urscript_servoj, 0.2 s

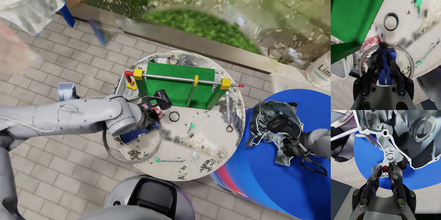R joints 26 -23 -31 -89 -4 -30 71, 418 -414 91, 2 2 -100, 79 -61 0, 18. L joints 16 -43 -7 -115 18 21 -63, 387 95 73, 26 -26 -93, -71 -70 0, 6. Camera 233 -4 805, 27 8 -96, 28 -96 0
servoj([0.4519, -0.4010, -0.5494, -1.5526, -0.0700, -0.5214, 1.2460]) # right
rq_move(216) # right
servoj([0.2712, -0.7546, -0.1217, -2.0029, 0.3083, 0.3695, -1.1036]) # left
rq_move(242) # left

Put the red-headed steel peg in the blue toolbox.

servoj([0.4729, -0.4138, -0.5301, -1.5486, -0.0324, -0.5212, 1.2610]) # right
rq_move(255) # right
servoj([0.3289, -0.5937, -0.1610, -2.1559, 0.3253, 0.3594, -0.9367]) # left
rq_move(255) # left
